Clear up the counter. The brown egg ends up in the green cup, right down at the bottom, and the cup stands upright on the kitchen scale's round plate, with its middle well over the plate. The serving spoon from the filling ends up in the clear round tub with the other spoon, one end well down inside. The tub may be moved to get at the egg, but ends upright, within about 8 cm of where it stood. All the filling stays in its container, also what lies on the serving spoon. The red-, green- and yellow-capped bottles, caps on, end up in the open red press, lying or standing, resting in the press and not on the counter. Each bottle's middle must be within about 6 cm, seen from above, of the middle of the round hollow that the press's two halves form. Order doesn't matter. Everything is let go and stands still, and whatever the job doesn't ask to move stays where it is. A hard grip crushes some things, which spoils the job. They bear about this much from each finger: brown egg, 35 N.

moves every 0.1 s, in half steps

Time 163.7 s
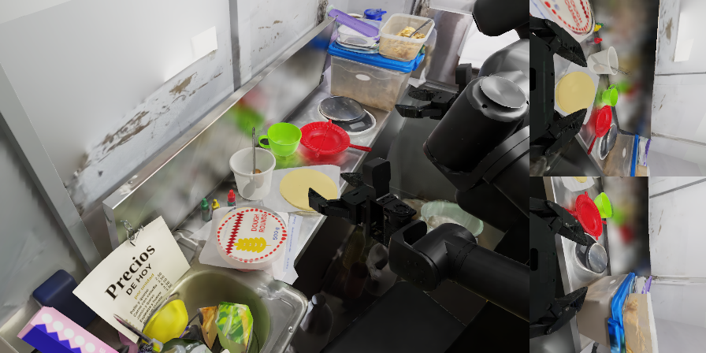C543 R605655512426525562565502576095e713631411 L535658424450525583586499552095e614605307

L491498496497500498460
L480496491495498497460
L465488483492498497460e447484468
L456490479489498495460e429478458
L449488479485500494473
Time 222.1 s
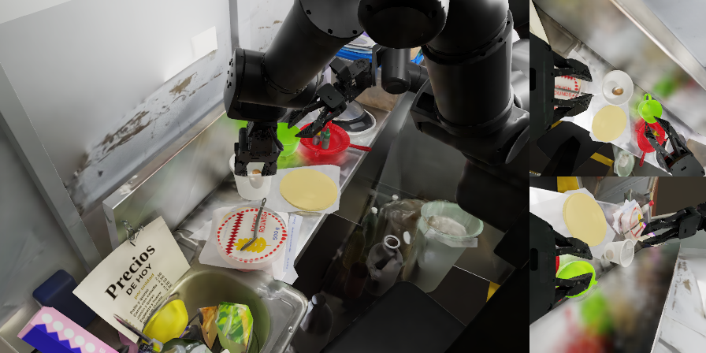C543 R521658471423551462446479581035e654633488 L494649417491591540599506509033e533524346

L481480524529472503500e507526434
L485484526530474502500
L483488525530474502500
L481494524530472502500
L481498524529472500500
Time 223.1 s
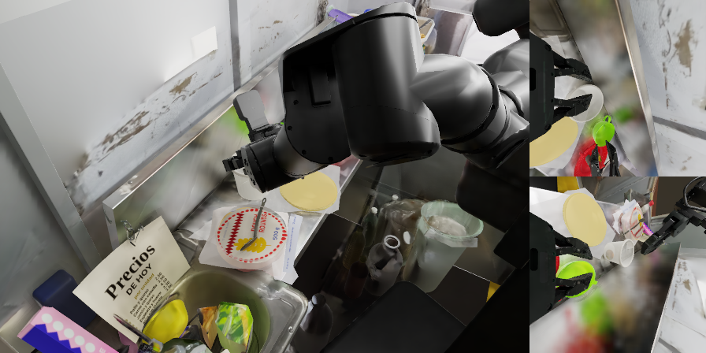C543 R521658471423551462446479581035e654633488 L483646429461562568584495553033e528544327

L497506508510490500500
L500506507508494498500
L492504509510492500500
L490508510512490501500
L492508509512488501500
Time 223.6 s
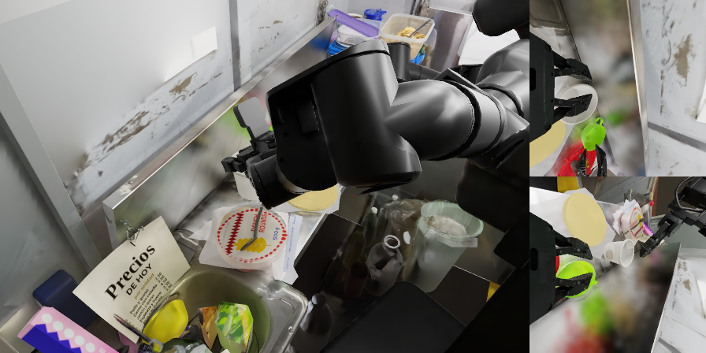C543 R521658471423551462446479581035e654633488 L482647432455554571580490559033e525551326

L494510508510488500500
L497506505506494499500
L500504500
hold
hold
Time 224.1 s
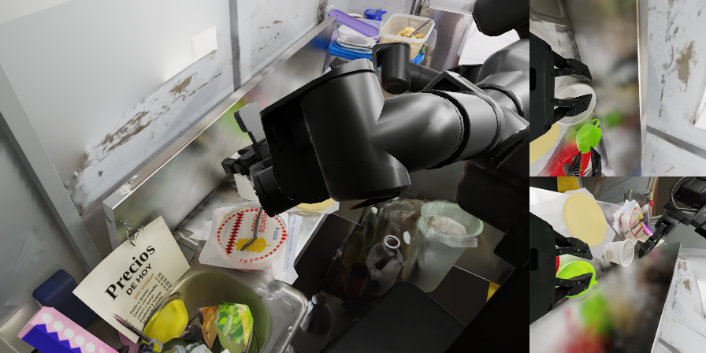C543 R521658471423551462446479581035e654633488 L481648432452552571578487562033e523555325

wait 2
R498520496 L498518499
R497534493 L497532501
R500536493 L500532500
R501530496 L500526500
R499526497 L500524500
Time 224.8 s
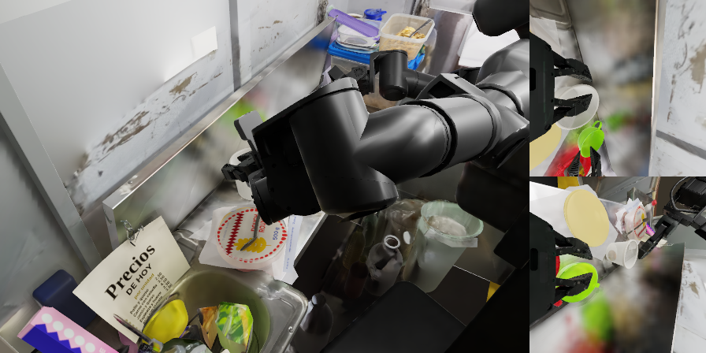C543 R520664470423551462446478581035e654635486 L481654433452552571578487562033e521560326

R501528498 L498526499
R501522498 L498520499
R501520498e503496507 L500518500
R501518498e503494507 L500516500
R502518504 L501518498
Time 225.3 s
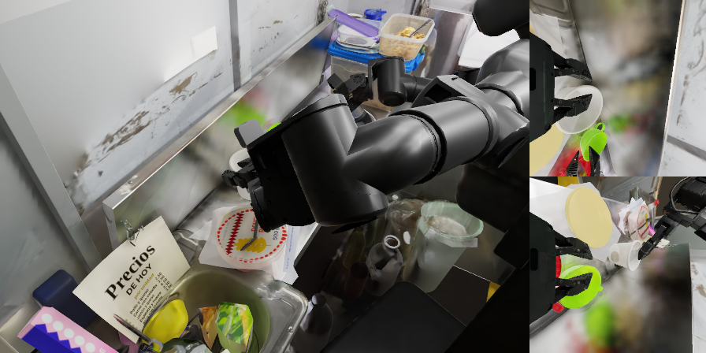C543 R520668469423551462446479581035e655635486 L480658433452552571578487562033e520564326

R501518506 L501516498
R501512503 L501512498
R502508501 L500504500
hold
hold
hold
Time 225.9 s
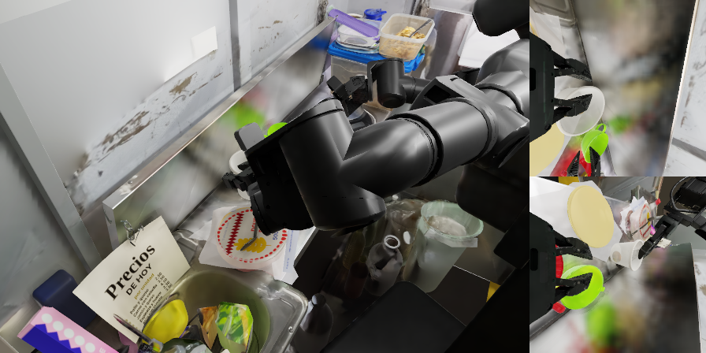C543 R520670470423551462446479581035e655635486 L481660432452552571578487562033e519566326

R500502500500500500465 L500500500500500500467
R500502500500500500465 L500500500500500500467
R500500500500500500475 L500502500500500500476
R499500504501502498492 L500502500500500500493
R499500504501502498492 L500502500500500500493
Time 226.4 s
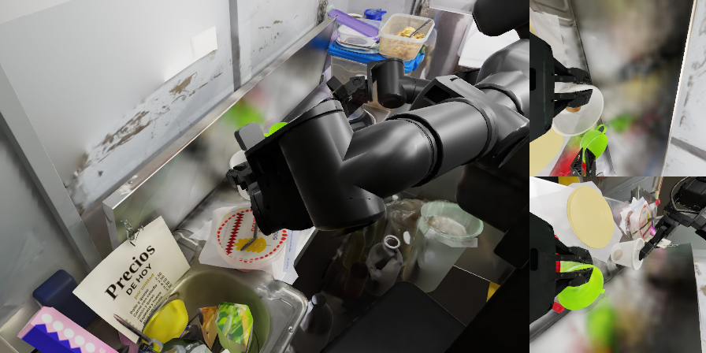C543 R520670469423552462445479581009e655635486 L480660433452552571578487562008e519566326

R499500504500500500492 L501502498500500500493
R501488503 L501490498
R503476502 L502478497
R515466493 L506466499499502502493
R524460480 L511462502501506503494
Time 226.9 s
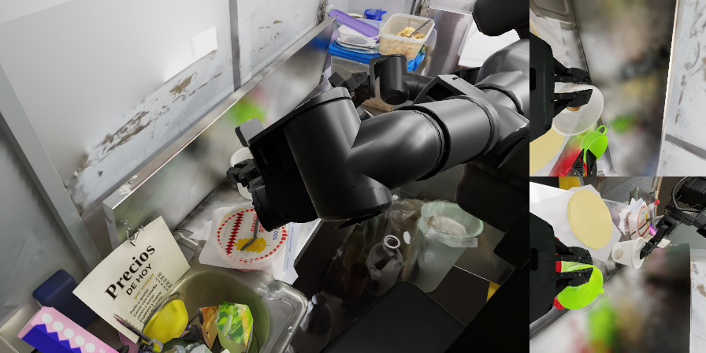C543 R522666469423552463446479581008e656635487 L482656432453552571578488561008e520562326

R539472461497492498492 L513468514505518506494
R551482450495488494493 L511476522508526510494
R555486448494488491493 L507484522505528513494
R557488445492488490493 L510484524505528513494
R557486445492486490493 L512480528505530513494
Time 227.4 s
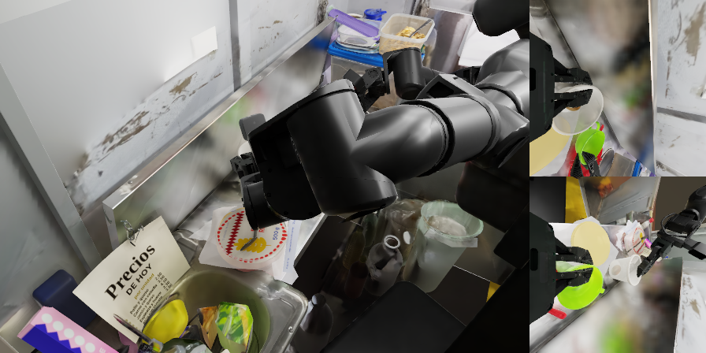C543 R534663457430555454438486577008e662634488 L486651437467545583591493540007e521560326

R556486446492486490493 L513478531506530516494
R555484445491486492493 L513476531505532518494
R554482443491486492493 L517476531505534518494
R552482446490486490493 L517472531505532521494
R550480449490486490493 L522474532505532521494
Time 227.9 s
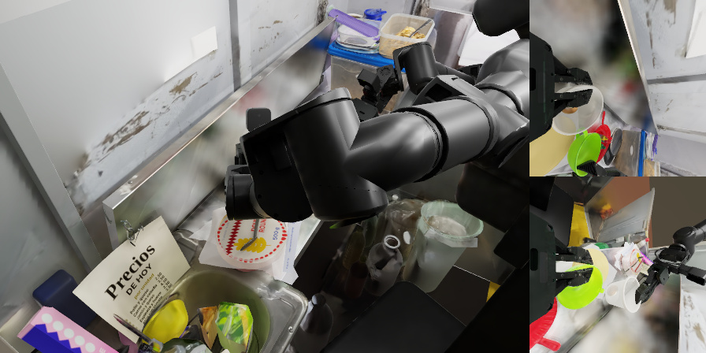C543 R547660445441557442429498570008e665633490 L491647445487539591599508511007e520563327

R542482456491488489493 L526472533504532522494
R537480457491488489493 L523470533505530525494
R521476466490490490493 L529466532505528528494
R508474474488490489493 L530462530506524531494
R499476484488492489493 L533462530509522533494
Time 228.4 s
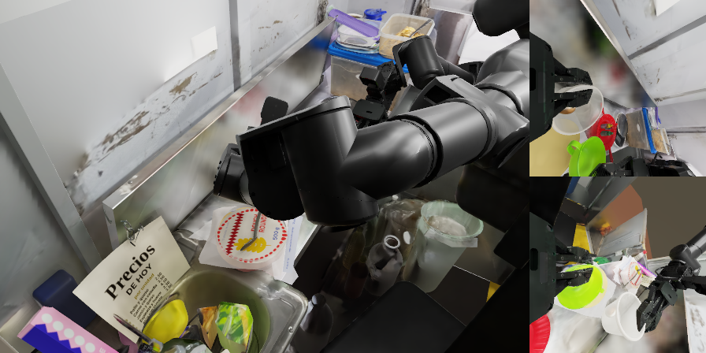C543 R554656437453557433424513564008e662632490 L499640452501535594594532487007e519565327

R492476490489494488493 L538464529511520534494
R491478492489496488493 L541470526511516534494
R490476490491496489493 L543470522511516534494
R491478492489494488493 L545474519511514534494
R491476492488494489493 L544476518511512537494
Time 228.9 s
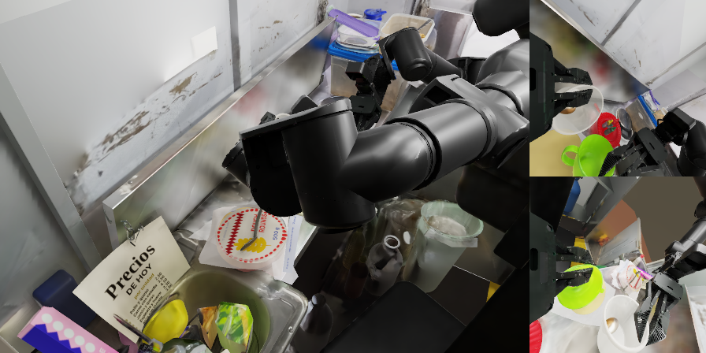C543 R552653435462556426424527559008e653630491 L509635457504528596576561479007e518566327

R492478494491496489493 L547478516511512537494
R493478493491496489493 L547480513512510535494
R492478494491496492493 L548482508512508535494
R493482495493498493493 L548484504512506535494e498486506
R496484495495498494493 L546488497512504535494e497486508
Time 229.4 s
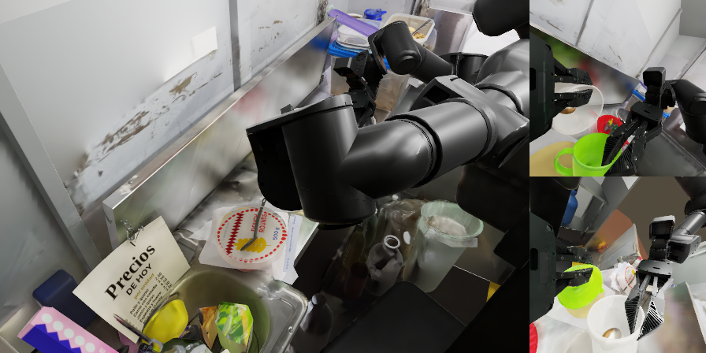C543 R550650435468554422427538556008e647627492 L520631459502518598549585483007e518565328

R497486493493498495493 L546492493513504533494
R499490494e494484513 L538492490515502527494
R501492496e499484516 L531494487514502522494
R503498502 L526496487512502521494
R503498499 L523498487511500520494
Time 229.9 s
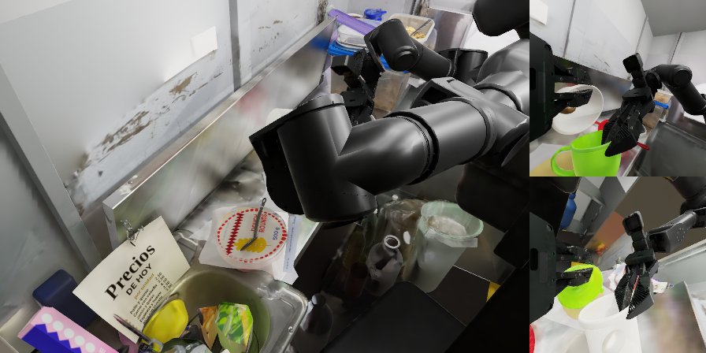C543 R549648435469553421427540556008e645625493 L527628456501506600526596494007e518566328

R505498496 L523500487512500518494
R503496495 L526498487512500518494
R502498497 L523500487512500518494
Re501486513 L525500488512502518494
Re501486513 L521504488510500517494
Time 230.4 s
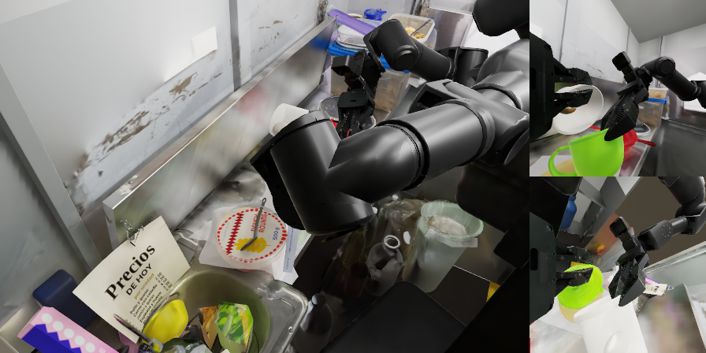C543 R550648434469552420426540554008e646624494 L532628453501495600508600505007e517571328

R500502507 L520502489508500513494
L518502491508500510494
L515500493508500510494
L515502493506500512494
L513502492506500512494
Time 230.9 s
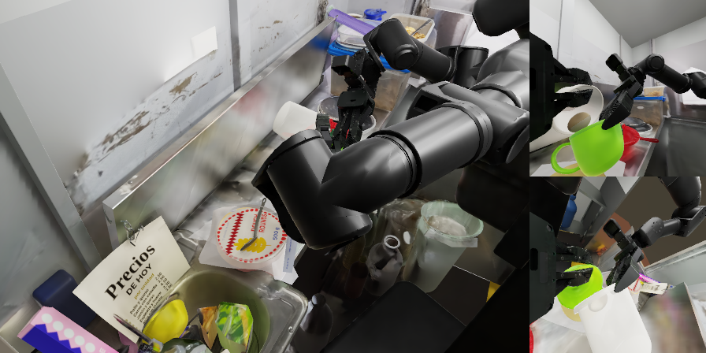C543 R550648434469552420427540555008e646624495 L536628451502488599497599512007e517576327

Re500488510 L510502492504500508494
Re500488510 L505502496
R498502506
hold
hold
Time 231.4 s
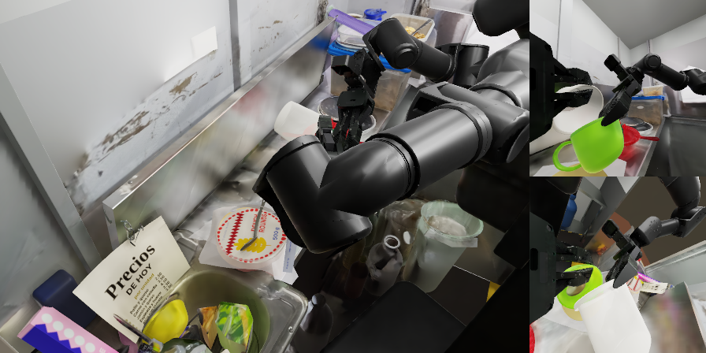C543 R550648435469553421427540555008e646623496 L537628450502487599494599513007e517577327

hold
hold
hold
hold
hold
R501502498502500501493 L494498501498500496494
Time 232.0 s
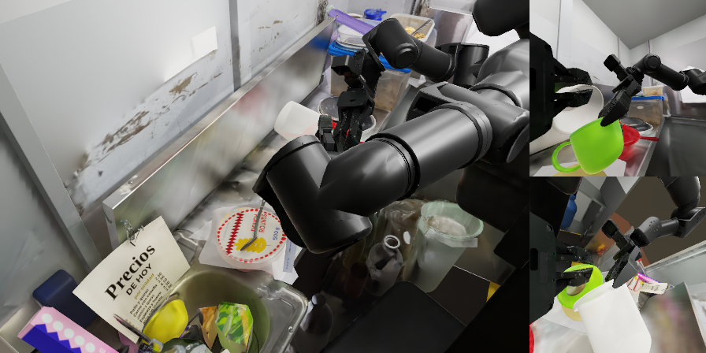C543 R550648435469553421427540555008e646622496 L537628450502487599495599513007e517577327

R501504498502500504493 L491496503496500492494
R504506498504498508493 L484490506494500488494
R506510499506500509493 L480486508493500485494
R508514498509502511493 L469482510489500478494
R510516500511504515493 L460482512484500470494
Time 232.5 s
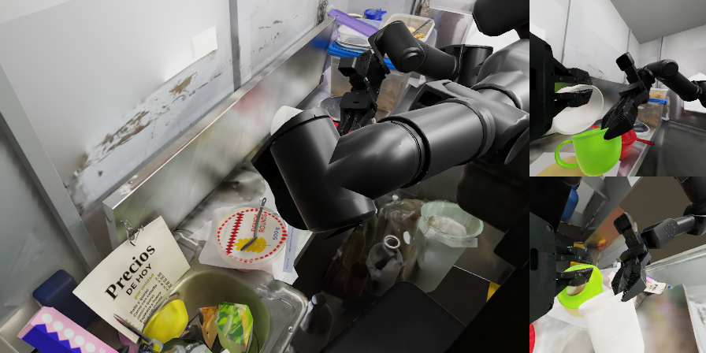C543 R550650435464554424424530558008e651624496 L532628451499497600513599503007e518568328

R513518502513504516493 L453480511486500468494
R515518503514506515493 L450484512488500468494
R515516506513508514493 L450490509488500468494
R514514507513508514493 L448492508488498468494
R513512514513510514493 L449496506488496468494
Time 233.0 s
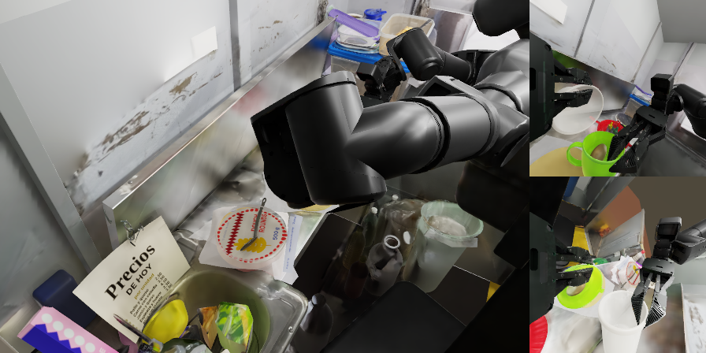C543 R553654437452557434425512565008e661627496 L520627453499510600545589491007e519559328

R512508511513510514493 L451500505488496468494
R511506515511512512493 L452504503489496466494
R509504518511514512493 L451506500489494466494
R504496529512520511493 L455510498492492465494
R502488533512522511493 L457514495492490465494
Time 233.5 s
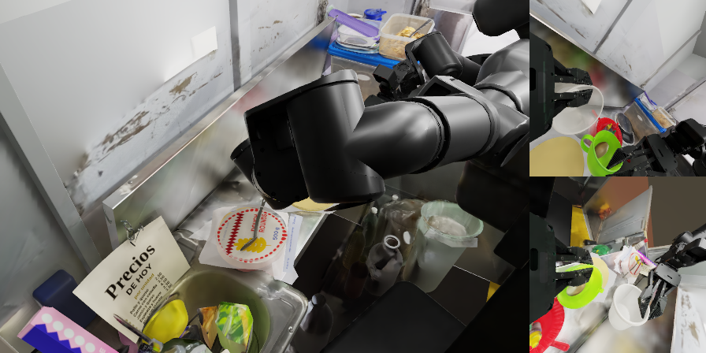C543 R554654443437558448435497576008e671629494 L509630453499520598572568487007e519559329

R496480541511526512493 L458518493493488464494e494502508
R493478549511530512493 L460518492495486465494
R491476555509532511493 L463522487494484467494
R492472558509534511493 L466522486494482467494
R491472559508534510493 L468524483495482468494
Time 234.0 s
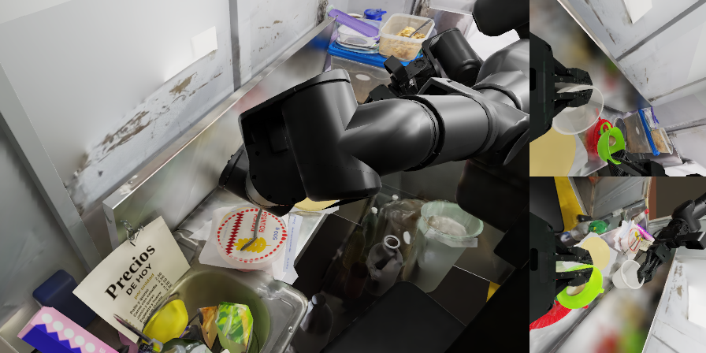C543 R552649457421556475460483590008e676633489 L500635451493527596591541496007e518559330

R491472559506534509493 L469524481495480468494
R492476565504534508493 L470526480494478469494
R495478564503532507493 L475524480493478471494
R501488569499528504493 L479526478495478472494
R506492569499526504493e508508488 L480526479495478475494
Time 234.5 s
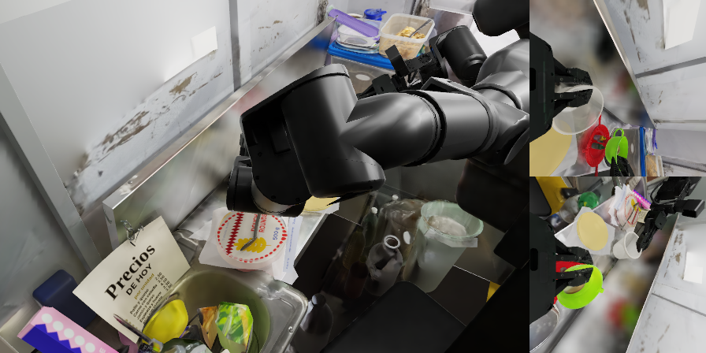C543 R551645474414552500487479597008e675639482 L492642445481534592598515514007e519558330

R511502576500524500493e512502496 L481524478496478478494
R514508575500522500493 L483520479495478479494
R514510578500522500493 L483520479495476482494
R517514575500520500493 L485518480496478485494
R518514576500520500493 L486518481496478485494
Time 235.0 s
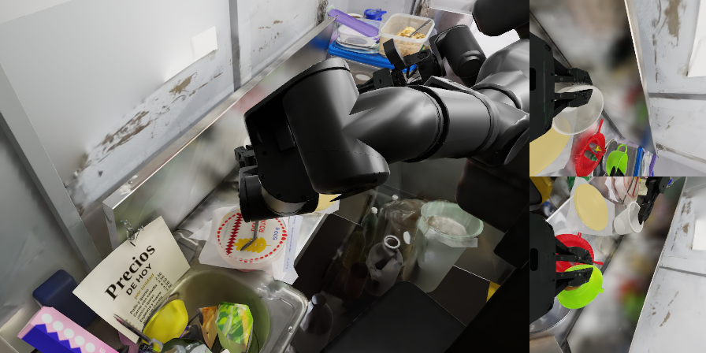C543 R554646492416551515505479598008e679639481 L488648440469542585594500534007e519556330

R521516575500520500493 L485516480496478485494
R521516575500520500493e520492506 L488516482496478485494
R521516575501520498493e520490509 L488516482495476487494
R523518576501518498493 L490514483495478487494
R521514572500516500493 L490510486495480489494
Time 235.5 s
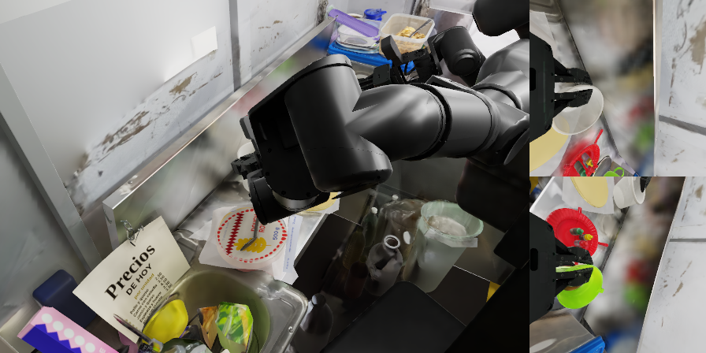C543 R558650510419551528520479596008e683638481 L485653434458551575584490553007e520556330

R516514547499510497493 L492502494496488495494
R511514537500508500493 L495504497498492496494
R509514536500508500493 L489506495498488496494
R516520537501510498493 L491508496497488493494
R511514527500506500493 L497504501501494496494
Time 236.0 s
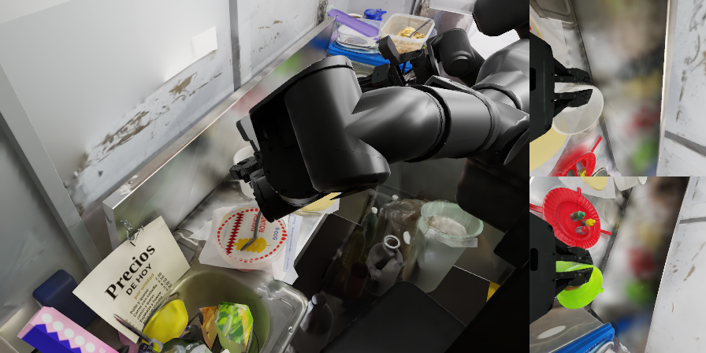C543 R561653519421552534526479594008e685638481 L483656432454556569578488561007e519556330

R507518515 L495504504
R504520508 L495510504
R503522499 L493512503
R501520498 L493508503
R503520499 L493506503
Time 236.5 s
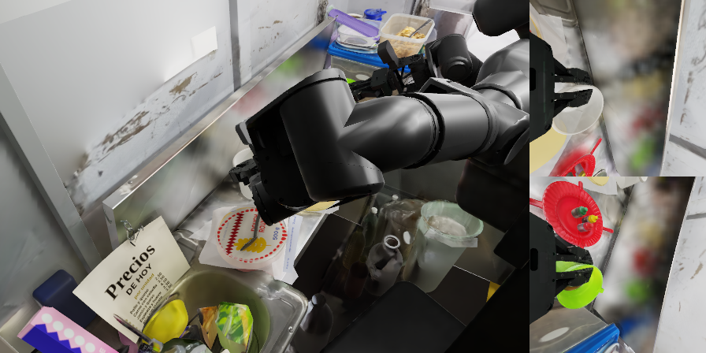C543 R561657520421551534527479594008e687638480 L483658433454556569578487562007e519559330

R503518499 L493508503
R503520499 L493508503
R503512499 L496504502
R503508499
hold
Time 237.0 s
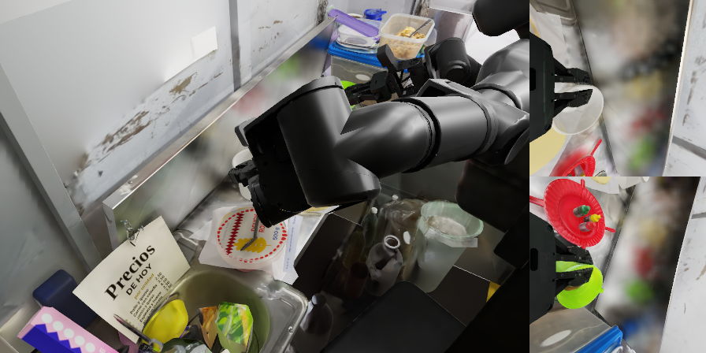C543 R561660520421551534527479594008e688638479 L482659433454555569578487562007e518561330

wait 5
R501502498501500498527 L498502499498500499528
R501502498501500498527 L498502499498500499528
R500500500500500500522 L499498502500500500523
R499496502500500500509 L499496502502500501510
R499496502 L499496502
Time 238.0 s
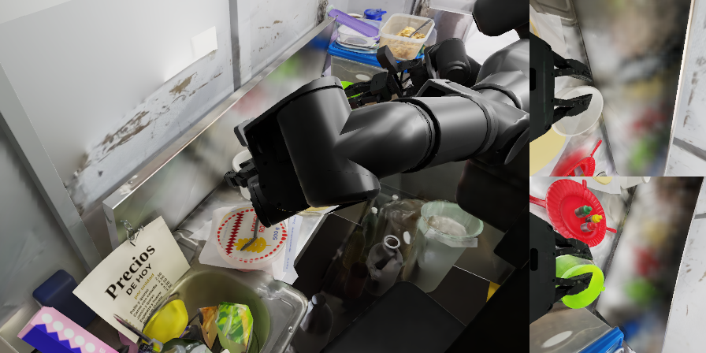C543 R562661520422552534527479594033e688638479 L482660433454556569578487562033e518561330

R499496502
R499496502
hold
R500480500 L503480499
R500462500 L504460498
R498430503 L504438498496506502500
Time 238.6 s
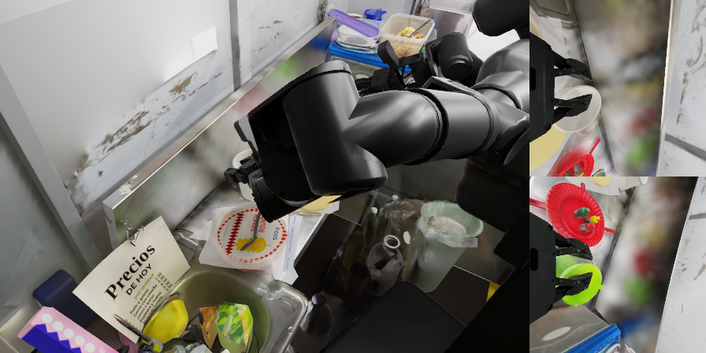C543 R562656520422553534527479594033e686637481 L482655432455557569578487562033e520556330

R499414504 L507432493492510502500
R506408509502496497500 L507456490487514501500
R515414510501492491500 L507484490486518500500
R517412514502490489500 L506498487483518500500
R508434513503494495500e484448559 L500496493489512502500
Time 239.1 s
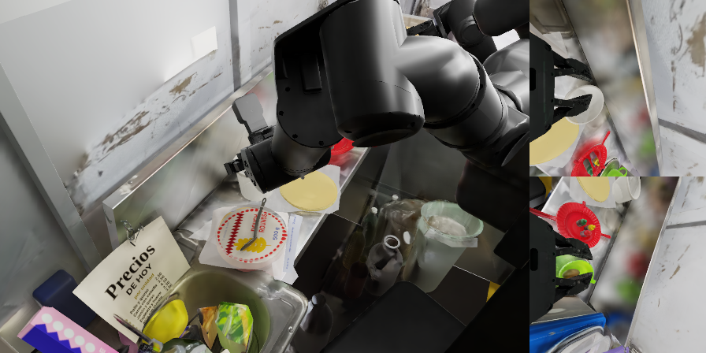C543 R565638519424559528519478596033e677630492 L485649429464565567585494552033e526540333

R516440526504496491500 L502502494490512500500
R529442518500492483500 L506510487486516500500
R533422533502492482500 L505508486483518500500
R523442533505496489500 L503504492490512500500
R529450532505494486500e526404540 L503502492490512500500
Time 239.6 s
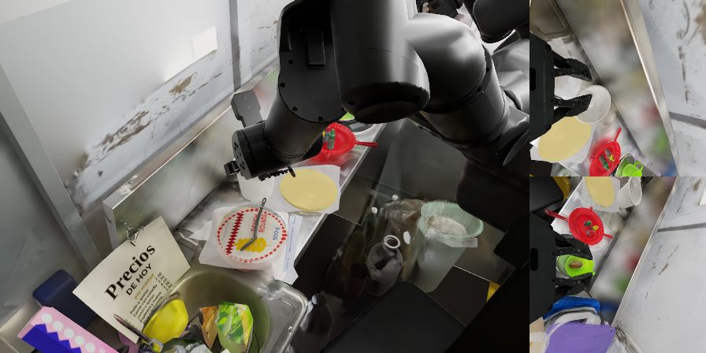C543 R571625522430568522509478597033e679607508 L486651426472573563591498542033e527536336

R541454518501488481500e533384537 L511506488484516499500
R549436538504490481500 L508504488483518500500
R533454530504494488500 L505502493489512502500
R536460532504494488500e527424507 L510506490484518501500
R551470528499488480500e536416501 L519508484477526499500
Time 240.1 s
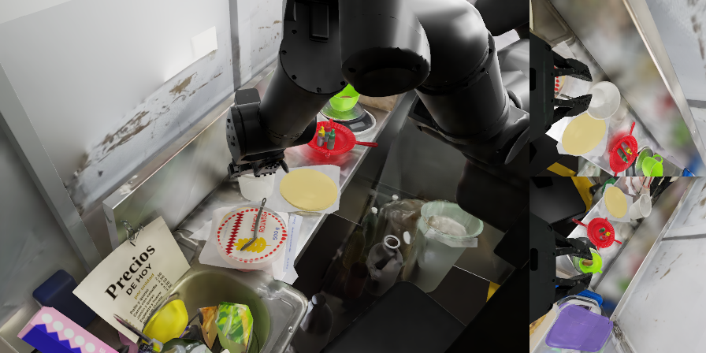C543 R580615526439578513494479598033e686586512 L490653423483582555596502528033e528531342

R563462546505490479500 L517506483474528499500
R564466544504490481500 L518506481474530499500
R567478541501490481500 L521506480472530498500
R569484545501490481500 L521504480471530500500
R569490545501490481500 L523504484473530501500
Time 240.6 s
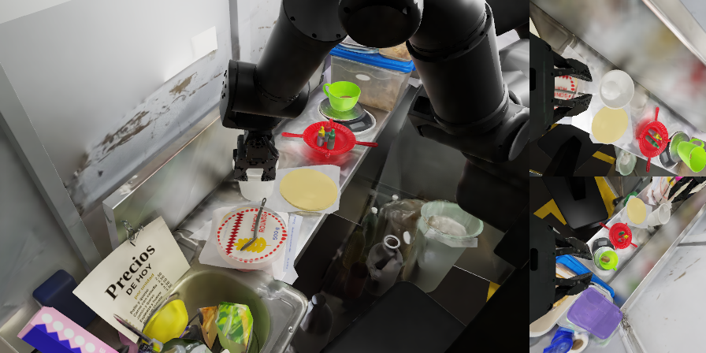C543 R596610535452587507479481596033e696570510 L496655417496593536600503501033e529525353

R568492547501492481500 L524506483474530499500
R566496545501492481500 L525506481472530498500
R566496545500490483500 L525504481472528498500
R566498545500490483500 L513502492484518499500
R566498548500492483500 L503502499494506501500
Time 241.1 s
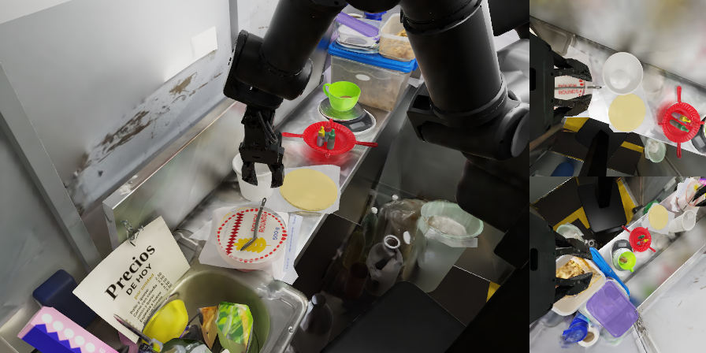C543 R612609545466594503466485593033e701566507 L501656413504598518598500481033e531521365

R562498548498492482500
R561498552498492482500
R557498554498490482500
R553498554498490482500
R531500533498496489500
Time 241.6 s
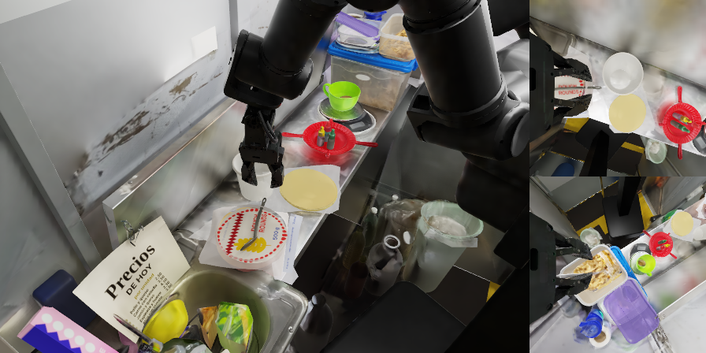C543 R625608557481598499455492589033e700565507 L501656413503598517598500480033e531521365

R522500532500496490500
R524500539499492487500
R526500540498494489500
R516500523499498494500e490478500
R509500518499498494500e488476499
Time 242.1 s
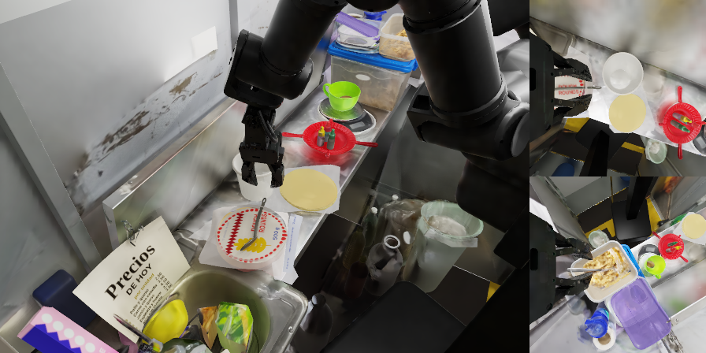C543 R630608564489599497450497586033e696563508 L501656413503598517598500480033e531521365

R510494524502498494500
R507496525502498494500
R508500520499498494500
R506500516499498494500
R507502515e486482500
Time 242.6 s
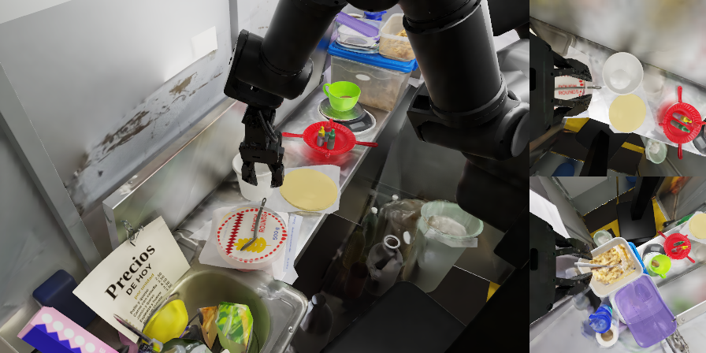C543 R631607569493600497447499585033e693560509 L501656413503598517598500480033e531521365

R508504513499498494500e487478498
R510496517
R504496512
R501500506
hold
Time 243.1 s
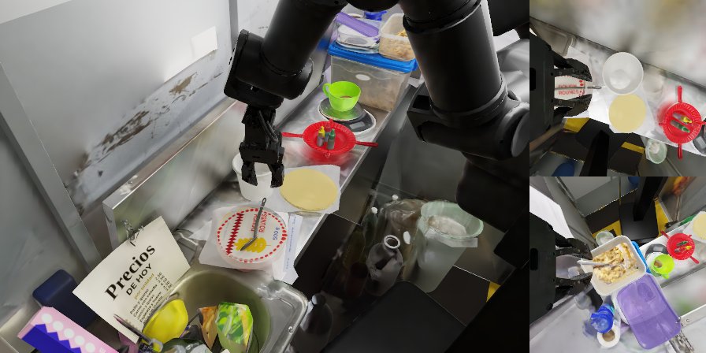C543 R632607571495600497447499585033e691558509 L501656413503598517598500480033e530521365

hold
hold
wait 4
R501512496500506500489 L499524502500500500493
R501522491500510500489 L499550504500498500493
R502534489499510497491 L503564502501498498494
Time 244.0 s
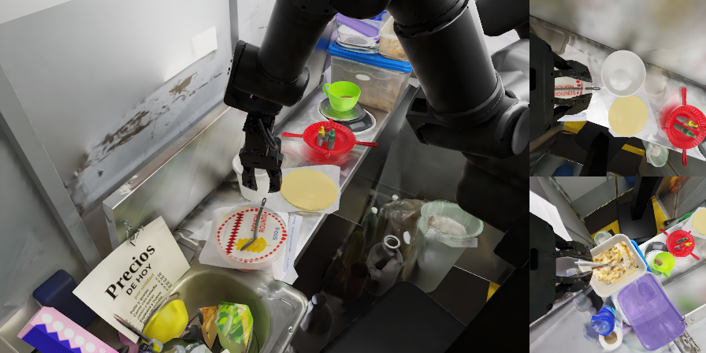C543 R632610571495600497451500587025e691558509 L500662414502598517598501481028e527524367

R503538492499508497500 L504558501
R505534493500506500500 L503548499
R505520496e508492496 L502526501
R502520497e503490495 L502510501
R502516501
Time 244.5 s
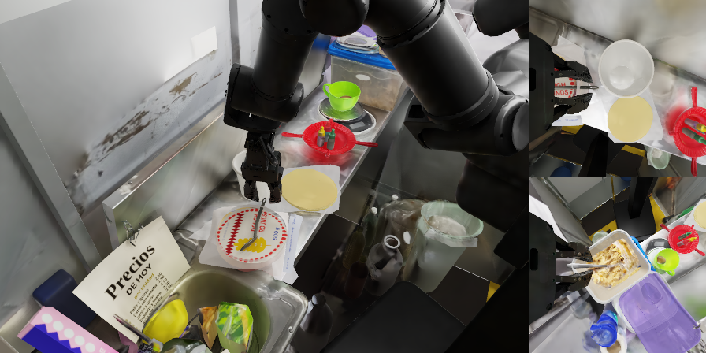C543 R632617570495600498454500589022e693559509 L501670413503598517598500481027e522529369

R499518497
R501518498
R502518497
R501518498
R501518498
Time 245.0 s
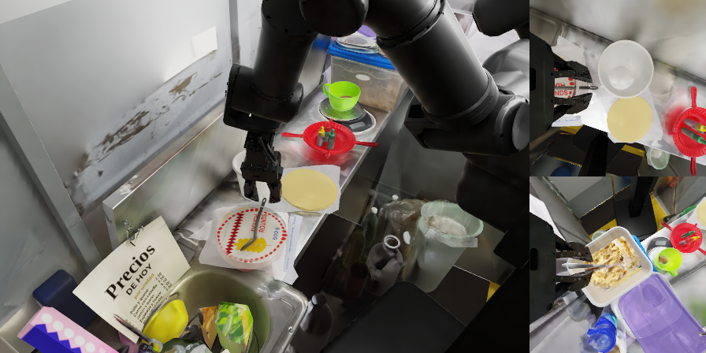C543 R632621570495600498454499589022e693559509 L501670413503598518598500481027e522530369

R503516499
R502510497e498490499
R501506498e498488499
R502496501
hold
